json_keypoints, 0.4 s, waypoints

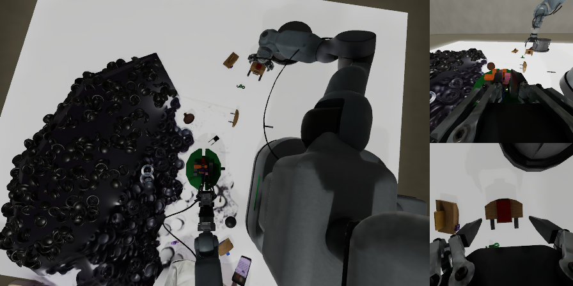R 86 -690 62, -3 -11 -99, -96 28 0, 100. L 279 -53 225, 17 -95 -25, -98 -17 -1, 19. Camera 246 -89 1187, 2 -12 -99, -99 -16 0
{"right": {"points": [89.6, -677.7, 181.6, 144.0, -707.3, 62.5, 28.5, -673.6, 62.2]}, "left": {"points": [258.8, 61.0, 254.8, 260.1, -56.7, 224.5, 298.2, -50.0, 224.8]}}

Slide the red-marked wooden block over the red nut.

{"right": {"points": [89.6, -687.1, 141.1, 141.9, -715.7, 22.5, 32.4, -685.2, 21.3]}, "left": {"points": [258.8, 60.8, 254.7, 260.2, -56.9, 224.5, 298.1, -50.2, 224.8]}}
